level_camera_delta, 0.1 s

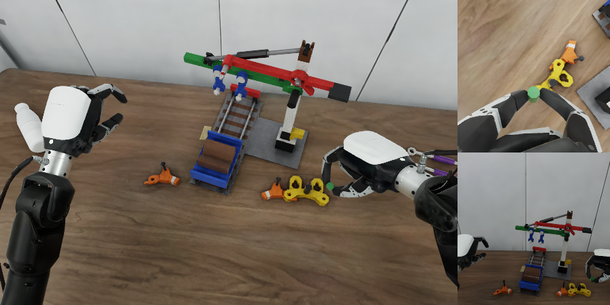R 196 648 268, -27 95 -16, -55 -1 84, 12, tips -7 140 175, -4 172 170, -12 129 110, -34 125 105, -51 127 109. L -221 588 412, 57 67 47, 28 -70 66, 21, tips 52 135 169, 48 178 163, 41 132 105, 62 128 97, 78 128 96. Camera 759, -1 88 47, 100 1 0

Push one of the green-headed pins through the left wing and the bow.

R485500507493499510488t500500500 L461503495505493498506t500500500i500499500
